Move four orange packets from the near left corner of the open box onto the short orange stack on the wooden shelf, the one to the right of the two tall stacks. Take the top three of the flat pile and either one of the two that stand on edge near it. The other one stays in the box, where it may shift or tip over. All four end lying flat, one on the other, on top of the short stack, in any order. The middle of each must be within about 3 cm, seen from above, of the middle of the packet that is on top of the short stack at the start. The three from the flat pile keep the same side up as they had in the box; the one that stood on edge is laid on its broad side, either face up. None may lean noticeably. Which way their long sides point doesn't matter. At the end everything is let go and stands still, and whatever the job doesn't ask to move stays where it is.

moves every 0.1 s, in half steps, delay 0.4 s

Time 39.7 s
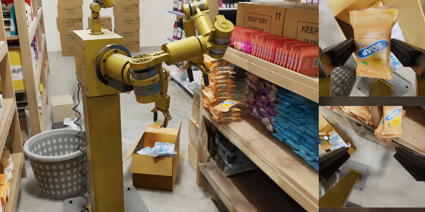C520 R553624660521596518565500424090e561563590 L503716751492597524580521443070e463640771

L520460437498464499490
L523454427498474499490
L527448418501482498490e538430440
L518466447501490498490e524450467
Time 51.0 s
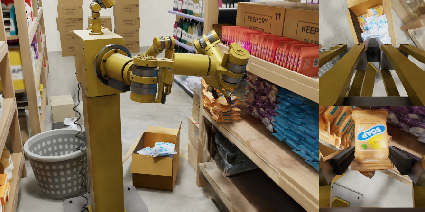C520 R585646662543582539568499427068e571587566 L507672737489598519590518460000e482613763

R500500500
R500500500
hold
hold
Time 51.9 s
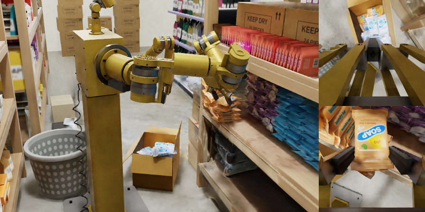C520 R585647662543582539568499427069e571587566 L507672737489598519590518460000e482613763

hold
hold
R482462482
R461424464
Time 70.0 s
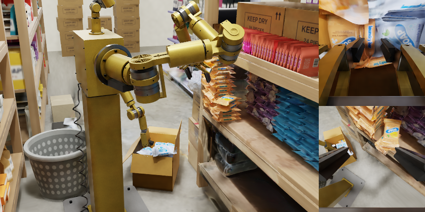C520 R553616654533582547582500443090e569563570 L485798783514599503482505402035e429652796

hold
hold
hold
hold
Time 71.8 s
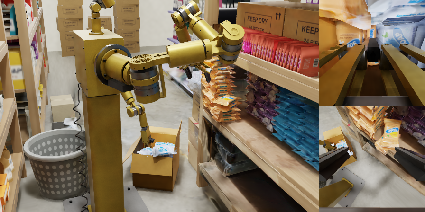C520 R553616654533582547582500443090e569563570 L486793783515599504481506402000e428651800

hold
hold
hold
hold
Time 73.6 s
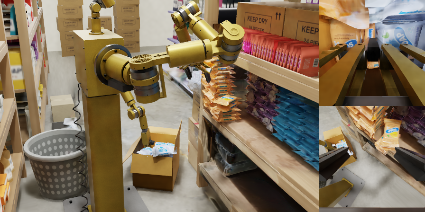C520 R553616654533582547582500443090e569563570 L486797783514599503482505402000e429652796

L498498495
L498498495
hold
hold
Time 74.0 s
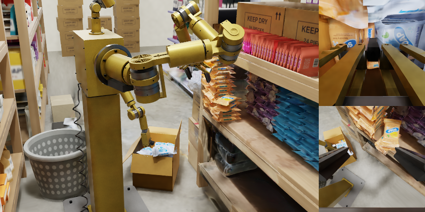C520 R553616654533582547582500443090e569563570 L486798782514599503482506402000e429653795

hold
hold
L500500500
L500498500
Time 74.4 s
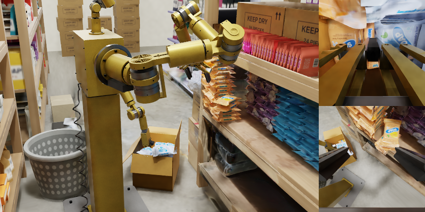C520 R553616654533582547582500443090e569563570 L486797782515599503481506402000e429653795

L500496500
hold
hold
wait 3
L499498502
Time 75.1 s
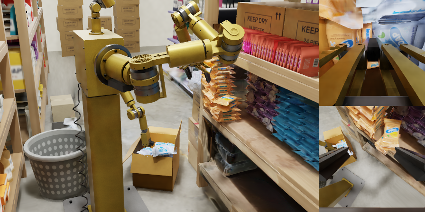C520 R553616654533582547582500443090e569563570 L486797781514599503481505402000e429653795

L499496502
L500496504500500500524
L502498505500500500524
L502500505500500500520
L502500505
L500500504
L500500504
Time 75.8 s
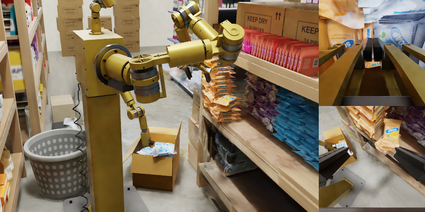C520 R553616654533582547582500443090e569563570 L486797781514599503481505402011e429652796

L500502504
L501502503500500500515
L500504500500500500515
L500504500501502498510
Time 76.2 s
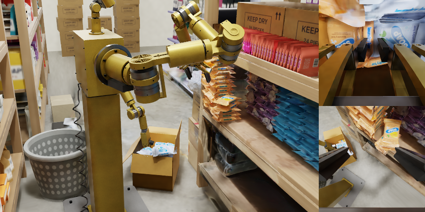C520 R553616654533582547582500443090e569563570 L485797781514599502482505402022e429652796

L499502502501502498496
L498500499500500500495
L500500500499500502495
hold
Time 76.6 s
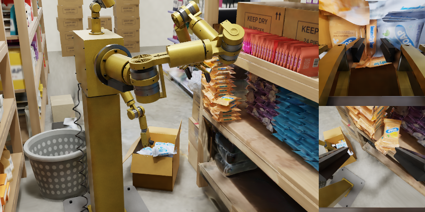C520 R553616654533582547582500443090e569563570 L486797783514599503482505402035e429652796

hold
hold
hold
hold
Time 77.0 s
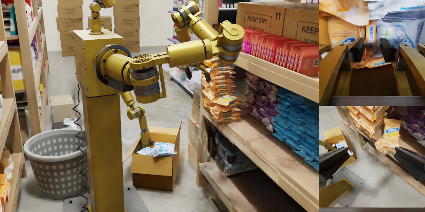C520 R553616654533582547582500443090e569563570 L485798783514599502482505402031e429652796

hold
hold
L499500502
L501500503501498498500
L500500504
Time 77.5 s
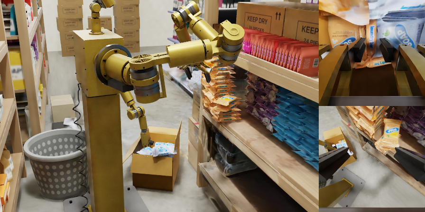C520 R553616654533582547582500443090e569563570 L485798783514599502481505402031e429652796

L497502503
L501504503
L502504501
L500504500
L500504500
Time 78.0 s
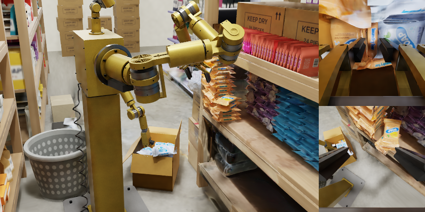C520 R553616654533582547582500443090e569563570 L486797783515599503482506402031e429652796

L500504500
L502504501
L502506501
L503506499
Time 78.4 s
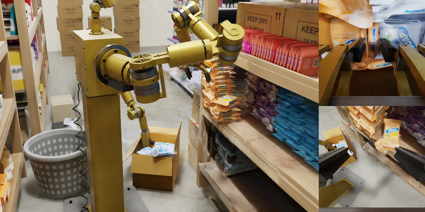C520 R553616654533582547582500443090e569563570 L487798784515599503482506402031e429653795

L501504498
L500504500
L500504500
L500504500
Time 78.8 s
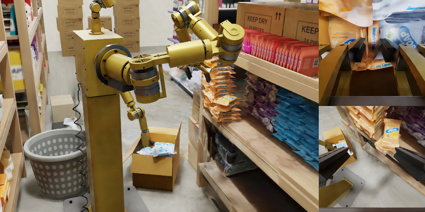C520 R553616654533582547582500443090e569563570 L486799784515599503482506402031e429653794

L500506500
L500506500
L500504500
hold
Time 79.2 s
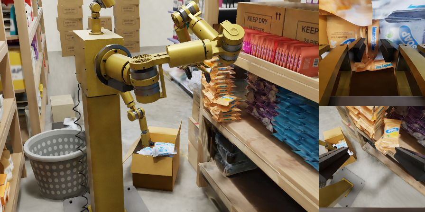C520 R553616654533582547582500443090e569563570 L486800784515599503482506402031e430653793

hold
hold
hold
hold
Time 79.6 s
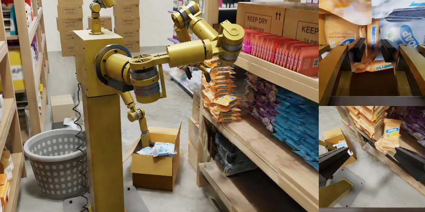C520 R553616654533582547582500443090e569563570 L486801784515599503482506402031e430654792

L503500499502500501468
L502500501502500501468
L501500498500500500475
L500500500500500500475
L500500500500500500475
L498454504
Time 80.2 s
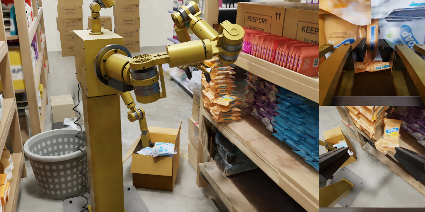C520 R553616654533582547582500443090e569563570 L486801784515599503482506402025e430654792

L498408506
L504390521
L506390526
L507388520
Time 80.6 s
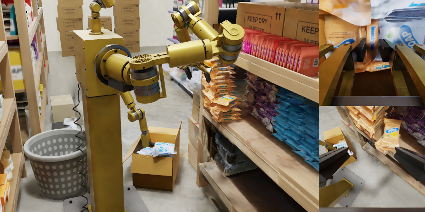C520 R553616654533582547582500443090e569563570 L486800783514599503482506402024e430653794

L507388514
L510388506
L512386503
L513386501
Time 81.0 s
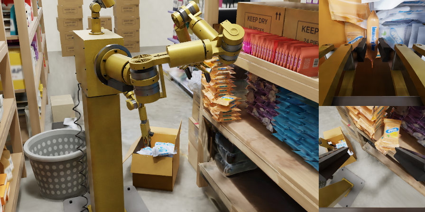C520 R553616654533582547582500443090e569563570 L485779785514599503481506402023e424645809

L510386502
L508392501494496498490
L509396499491490496490
L517410490483482493490
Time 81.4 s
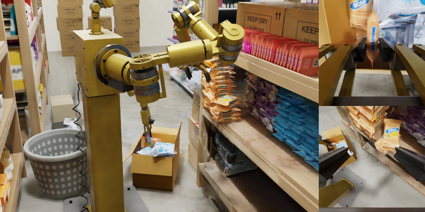C520 R553616654533582547582500443090e569563570 L486756785513599503481506402023e422636819

L524420478478476491490
L530432469475472492490
L534440460475474492490
L539448453475474492490
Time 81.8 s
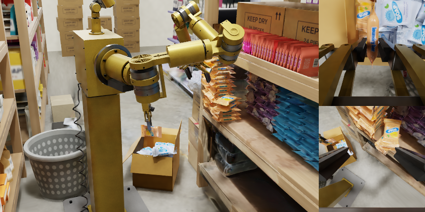C520 R553616654533582547582500443090e569563570 L487735784515599498487500401024e420628826

L539454447475474492490e488516493
L529468460481482494490e489522489
L516484467486490497490
L514488477490490498490
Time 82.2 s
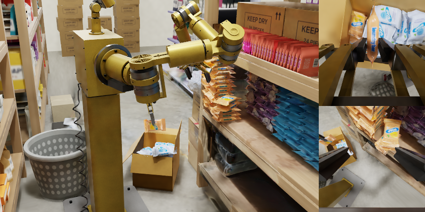C520 R553616654533582547582500443090e569563570 L494721776522596484506483402024e417624829

L514488477492490499490
L515486478491490496490
L512490481493494497490
L509492482492494499490
